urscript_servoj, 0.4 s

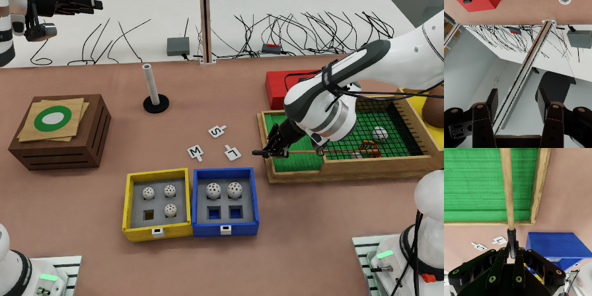R joints -29 15 70 -149 56 170 75, 352 -174 97, 1 50 -86, -100 3 1, 17. L joints -2 -12 -8 -125 -78 143 -117, 616 311 472, 57 -68 -45, 51 73 -46, 50. Camera -195 7 869, 60 -4 -80, -7 -100 0
servoj([-0.5005, 0.2672, 1.2231, -2.6048, 0.9766, 2.9604, 1.3141]) # right
rq_move(206) # right
servoj([-0.0292, -0.2008, -0.1453, -2.1870, -1.3580, 2.4959, -2.0452]) # left
rq_move(110) # left

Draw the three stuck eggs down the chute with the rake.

servoj([-0.1674, 0.3572, 1.0006, -2.4941, 0.8180, 3.0449, 1.5282]) # right
rq_move(255) # right
